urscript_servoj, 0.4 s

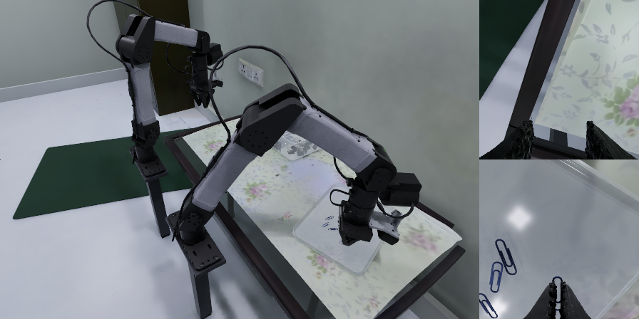R joints -35 121 90 -59 0 10, 323 -426 34, -1 0 -100, -72 -70 0, 5. L joints 20 94 76 -71 0 -1, 273 299 126, 0 0 -100, 34 -94 0, 36. Camera -153 -679 631, 42 69 -59, 85 -52 0
servoj([-0.6106, 2.1137, 1.5624, -1.0252, 0.0014, 0.1782]) # right
rq_move(240) # right
servoj([0.3443, 1.6482, 1.3262, -1.2477, -0.0005, -0.0151]) # left
rq_move(158) # left

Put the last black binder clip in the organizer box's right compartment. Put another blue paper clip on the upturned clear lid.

servoj([-0.6117, 2.1032, 1.5804, -1.0798, -0.0032, 0.1861]) # right
rq_move(176) # right
rq_move(159) # left
